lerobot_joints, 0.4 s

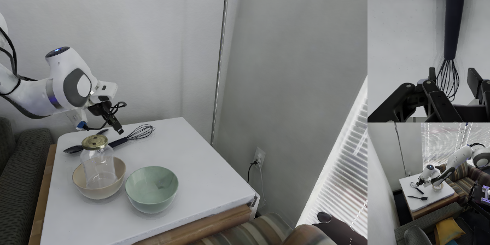R joints 25 63 -10 -75 -13 163 51, 796 237 92, 46 -4 -89, 30 95 11, 44. Camera 324 -347 498, 76 46 -46, 54 -84 5
{"j1.pos": 24.8, "j2.pos": 63.0, "j3.pos": -9.9, "j4.pos": -75.2, "j5.pos": -12.8, "j6.pos": 162.6, "j7.pos": 51.1, "grip.pos": 50}

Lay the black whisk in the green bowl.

{"j1.pos": 25.5, "j2.pos": 69.0, "j3.pos": -11.3, "j4.pos": -69.2, "j5.pos": -14.0, "j6.pos": 164.5, "j7.pos": 50.6, "grip.pos": 51}
